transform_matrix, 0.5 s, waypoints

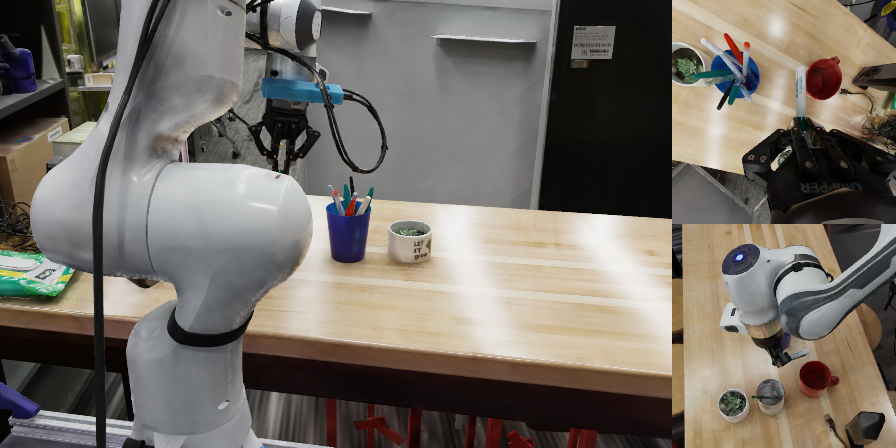R 610 50 144, -15 9 -98, -37 92 14, 18. Camera -527 -234 529, 91 14 -38, 16 -99 0
matrix: -0.915 -0.374 -0.153 0.610 -0.389 0.917 0.088 0.050 0.107 0.140 -0.984 0.144; gripper: 0.018

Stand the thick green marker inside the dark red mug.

matrix: -0.752 -0.650 0.105 0.561 -0.614 0.750 0.247 0.078 -0.239 0.121 -0.963 0.182; gripper: 0.000
